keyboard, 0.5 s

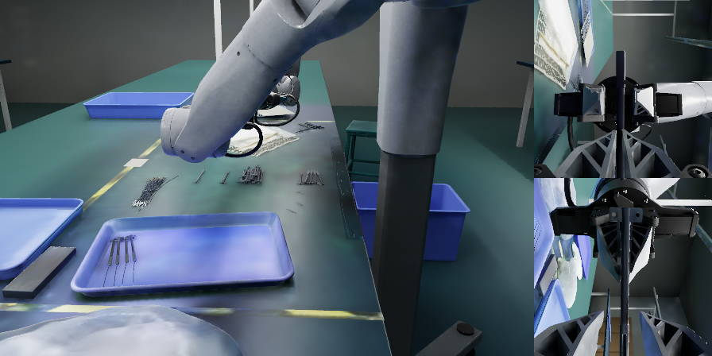R -90 184 985, -48 -4 -87, 2 -100 3, 22. L -70 182 954, 16 3 99, 1 -100 3, 3. Camera 398, 0 34 94, 100 1 0

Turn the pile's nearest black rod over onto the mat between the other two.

R> a12 f12 w77 i8 q2 j2 L> r1 w1 x3
